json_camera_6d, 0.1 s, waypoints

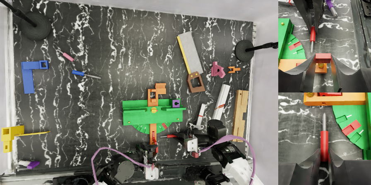R 172 209 761, -94 1 34, -3 -100 -4, 13. L 70 249 682, 93 -4 36, 2 100 7, 25. Camera 723, 18 6 -98
{"right": {"position": [0.172, 0.209, 0.761], "rotation": [-0.340, 0.046, -0.939, -0.027, -0.999, -0.039], "gripper": 0.013}, "left": {"position": [0.070, 0.249, 0.682], "rotation": [0.366, 0.061, -0.928, 0.017, 0.997, 0.073], "gripper": 0.025}}

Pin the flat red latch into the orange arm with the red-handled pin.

{"right": {"position": [0.172, 0.209, 0.761], "rotation": [-0.340, 0.047, -0.939, -0.027, -0.999, -0.040], "gripper": 0.000}, "left": {"position": [0.068, 0.247, 0.688], "rotation": [0.370, 0.057, -0.927, 0.021, 0.997, 0.069], "gripper": 0.000}}
